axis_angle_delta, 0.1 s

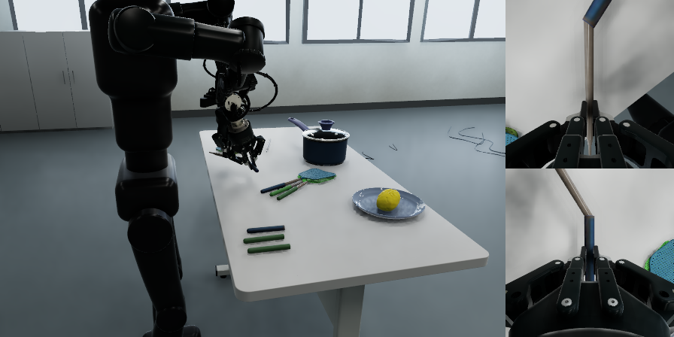R 315 34 52, 32 32 -89, 92 13 38, 12. L 248 148 57, -3 6 -100, -73 -68 -2, 9. Camera 69 -1220 509, 18 92 -35, 98 -19 0

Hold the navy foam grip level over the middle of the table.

right position: 0.2 0.0 0.0; rotation: 0.00 0.10 1.00 0.5; gripper: 0.0
left position: -0.1 -0.5 -0.1; rotation: -0.15 0.17 -0.97 3.1; gripper: 0.0
